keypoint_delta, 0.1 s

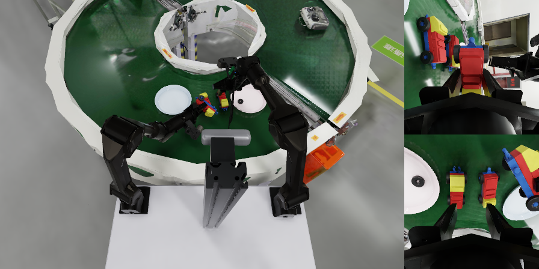R 109 797 627, -24 94 23, -94 -17 -30, 42. L 19 826 570, 72 20 67, 27 -96 -1, 31. Camera 936, 1 88 47, 100 -1 0

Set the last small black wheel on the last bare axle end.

R525519519519500501509506500 L499502500496518500504486499
